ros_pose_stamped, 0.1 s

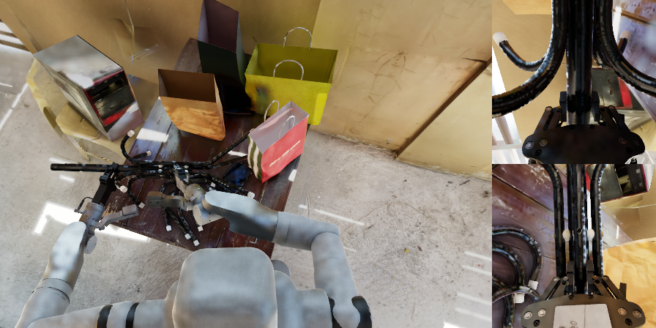R 444 194 129, 64 53 -55, 67 -3 75, 14. L 475 394 105, 94 -32 -8, -9 -2 -100, 28. Camera 22 -20 1284, 36 -2 -93, -3 -100 1
right_pose: {position: {x: 0.4445, y: 0.1938, z: 0.1289}, orientation: {x: 0.547, y: 0.691, z: 0.462, w: 0.098}}
right_gripper: {position: 0.0136}
left_pose: {position: {x: 0.4751, y: 0.3937, z: 0.1048}, orientation: {x: -0.441, y: 0.588, z: -0.561, w: 0.382}}
left_gripper: {position: 0.0281}

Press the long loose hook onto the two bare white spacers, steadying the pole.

right_pose: {position: {x: 0.4449, y: 0.1922, z: 0.1269}, orientation: {x: 0.550, y: 0.692, z: 0.458, w: 0.096}}
right_gripper: {position: 0.0271}
left_pose: {position: {x: 0.4753, y: 0.3946, z: 0.1048}, orientation: {x: -0.441, y: 0.587, z: -0.561, w: 0.382}}
left_gripper: {position: 0.0000}
